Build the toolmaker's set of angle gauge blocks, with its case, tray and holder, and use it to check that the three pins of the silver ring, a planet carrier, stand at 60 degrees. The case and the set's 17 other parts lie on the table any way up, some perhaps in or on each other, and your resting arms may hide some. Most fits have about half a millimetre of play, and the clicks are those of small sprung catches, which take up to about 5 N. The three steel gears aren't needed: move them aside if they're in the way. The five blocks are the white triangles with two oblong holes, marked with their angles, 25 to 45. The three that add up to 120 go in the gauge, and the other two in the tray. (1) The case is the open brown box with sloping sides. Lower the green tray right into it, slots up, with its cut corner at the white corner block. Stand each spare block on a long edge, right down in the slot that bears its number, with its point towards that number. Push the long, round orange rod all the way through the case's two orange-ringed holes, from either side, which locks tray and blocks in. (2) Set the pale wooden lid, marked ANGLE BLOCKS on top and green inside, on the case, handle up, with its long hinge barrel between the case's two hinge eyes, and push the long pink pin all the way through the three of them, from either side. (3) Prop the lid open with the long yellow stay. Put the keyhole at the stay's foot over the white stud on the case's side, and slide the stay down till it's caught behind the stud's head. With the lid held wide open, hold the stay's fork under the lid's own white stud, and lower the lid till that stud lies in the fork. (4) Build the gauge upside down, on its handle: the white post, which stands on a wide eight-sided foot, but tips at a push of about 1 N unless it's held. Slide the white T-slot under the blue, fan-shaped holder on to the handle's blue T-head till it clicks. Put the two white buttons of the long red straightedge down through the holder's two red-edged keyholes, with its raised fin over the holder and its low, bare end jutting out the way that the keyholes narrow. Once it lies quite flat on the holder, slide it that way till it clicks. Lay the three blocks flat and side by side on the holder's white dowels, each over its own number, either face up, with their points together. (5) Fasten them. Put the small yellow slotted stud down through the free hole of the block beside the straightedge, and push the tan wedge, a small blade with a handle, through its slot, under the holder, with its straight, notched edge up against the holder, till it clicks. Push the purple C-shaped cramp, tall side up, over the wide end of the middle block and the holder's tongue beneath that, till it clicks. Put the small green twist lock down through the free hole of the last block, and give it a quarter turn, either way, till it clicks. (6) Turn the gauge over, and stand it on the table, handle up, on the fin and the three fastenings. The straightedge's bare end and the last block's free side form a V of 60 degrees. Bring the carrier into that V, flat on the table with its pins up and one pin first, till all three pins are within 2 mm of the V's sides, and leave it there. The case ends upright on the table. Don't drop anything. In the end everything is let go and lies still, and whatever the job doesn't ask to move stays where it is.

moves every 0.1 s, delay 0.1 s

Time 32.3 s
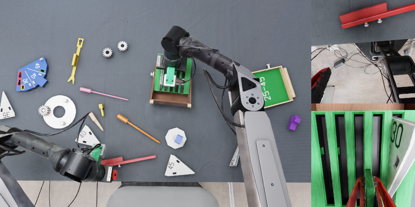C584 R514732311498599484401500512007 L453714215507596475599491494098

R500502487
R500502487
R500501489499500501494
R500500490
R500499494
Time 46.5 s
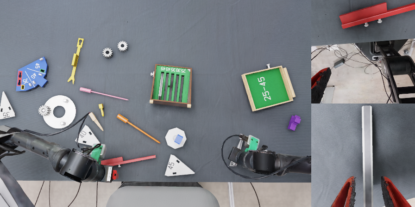C584 R578742225498600496590500456028 L453714215507596475599491494098

R500504501500499500472
R500503502500499500472
R500502502500499500485
R500502502500500500491
R500502502501500500491
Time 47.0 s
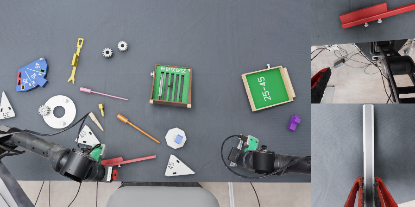C584 R578743225498600495590500456010 L453714215507596475599491494098

R500502503501500500491
R500498502
R501495501
R501489501
R500484501
R500482501
R501482502
R502482501
R502482502
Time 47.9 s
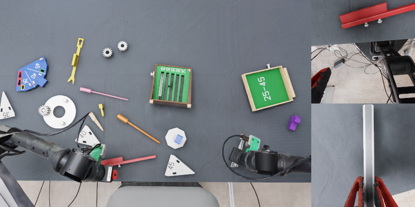C584 R578737225497600495590501457010 L453714215507596475599491494098

R502488501
R501494502
R501497500
R501497499
R501497499
R501497499
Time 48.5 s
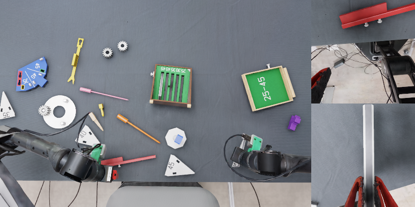C584 R578734226497600496590501457010 L453714215507596475599491494098

R500498499
hold
hold
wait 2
R499501504
R497504515500498499491
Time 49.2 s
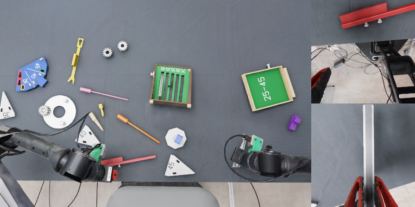C584 R578734225497600496590501456010 L453714215507596475599491494098

R492507531499497498491
R484507549500495499491
R474503564500492500491
R465496574500491500491
R455486582501491500491
